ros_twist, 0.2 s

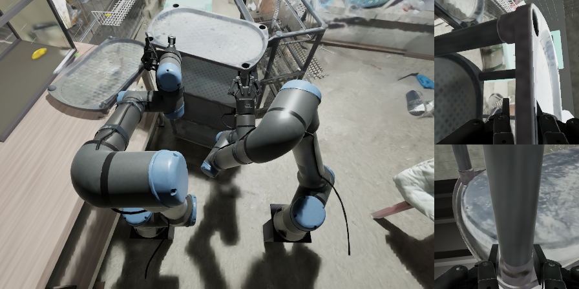R 506 -72 784, 87 6 49, -10 99 5, 38. L 611 224 799, 91 14 -38, 40 -13 91, 23. Camera -178 35 1447, 47 -1 -88, 2 -100 2

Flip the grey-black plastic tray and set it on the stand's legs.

right_twist: {linear: {x: 0.001, y: 0.000, z: -0.004}, angular: {x: 0.00, y: 0.00, z: 0.00}}
right_gripper: {position: 0.000}
left_twist: {linear: {x: 0.000, y: 0.000, z: -0.001}, angular: {x: 0.00, y: 0.00, z: 0.00}}
left_gripper: {position: 0.000}
